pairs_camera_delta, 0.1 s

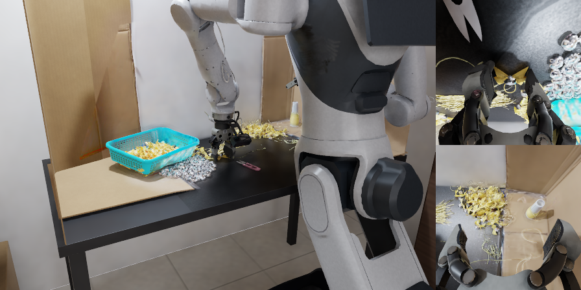R 333 -253 1537, -49 30 82, 79 -25 56, 121. L 14 42 1354, 0 93 36, -85 19 -50, 43. Camera 523, 0 -94 -35

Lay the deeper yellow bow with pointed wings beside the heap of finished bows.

L: position x=+0 y=+0 z=+0 rotation rx=+0.1 ry=+0.0 rz=-0.1 grip=-7
